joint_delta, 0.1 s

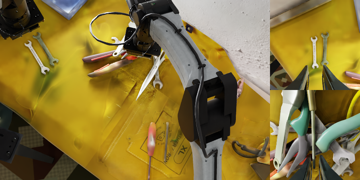R joints 39 136 117 -69 1 29, 368 -18 45, 3 1 -100, 16 -99 -1, 15. L joints -10 89 70 -68 -7 -60, 280 283 128, 8 11 -99, 78 -63 -1, 23. Camera 2 -3 845, 30 -5 -95, 30 -94 14

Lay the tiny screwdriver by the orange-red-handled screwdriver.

R501498502501502498485 L500500500500500500501
